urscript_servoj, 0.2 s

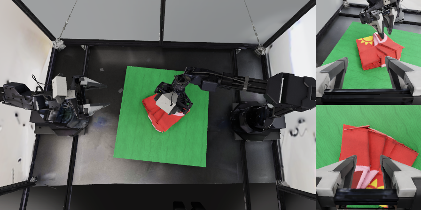R joints -16 6 7 30 66 -79, 11 -21 194, -39 31 -86, 58 81 3, 37. L joints -10 -60 54 39 35 -43, 35 204 314, 21 -91 -35, -97 -23 1, 60. Camera -148 14 962, 23 0 -97, 3 -100 1
servoj([-0.2730, 0.0989, 0.1190, 0.5220, 1.1582, -1.3782]) # right
rq_move(97) # right
servoj([-0.1741, -1.0538, 0.9494, 0.6874, 0.6084, -0.7420]) # left
rq_move(0) # left

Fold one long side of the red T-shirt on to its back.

servoj([-0.2788, 0.1133, 0.0696, 0.5481, 1.2090, -1.4146]) # right
servoj([-0.1740, -1.0493, 0.9409, 0.6885, 0.6093, -0.7402]) # left
